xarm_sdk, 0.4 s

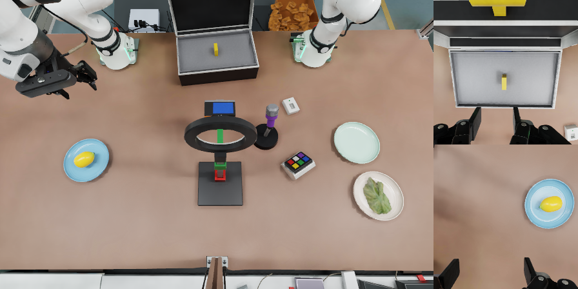R 441 -416 367, 0 0 -100, 35 -94 0, 84. L -18 -1 376, 13 0 -99, -10 100 -1, 45. Camera 820 19 943, -33 -1 -94, 0 100 -1
right.set_servo_cartesian([441.1, -416.4, 367.2, -179.9, 0.0, 20.6])
right.set_gripper_position(802)
left.set_servo_cartesian([-17.7, -1.1, 375.9, -179.3, 7.5, -174.4])
left.set_gripper_position(432)

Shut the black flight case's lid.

right.set_servo_cartesian([441.0, -416.5, 367.1, -179.9, 0.0, 20.6])
right.set_gripper_position(800)
left.set_servo_cartesian([-86.6, -4.8, 434.8, -180.1, 8.6, -173.9])
left.set_gripper_position(582)
